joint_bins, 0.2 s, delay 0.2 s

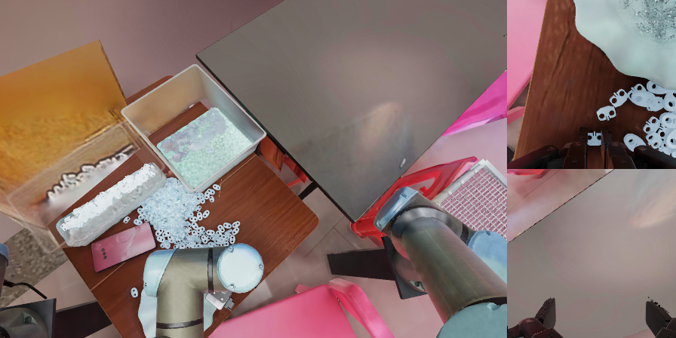R joints 44 -126 110 -96 -71 -40, 375 -570 468, 47 -1 -88, 3 100 0, 88. L joints -7 -65 120 -145 -90 -51, 73 -12 13, 0 1 -100, 70 71 0, 15. Camera 81 3 793, 31 -13 -94, -17 -98 8

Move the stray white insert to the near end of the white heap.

128 128 128 128 128 128 255 128 128 128 128 128 128 9
